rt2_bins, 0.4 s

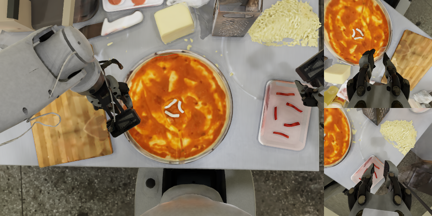R 367 -260 134, 46 36 -81, 60 -80 -1, 27. L 302 195 146, -38 -23 -90, -52 86 0, 20. Camera 302 11 833, -1 11 -99, 0 -99 -11

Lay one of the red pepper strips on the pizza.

0 112 124 112 118 138 150 200 128 159 148 129 127 153 211
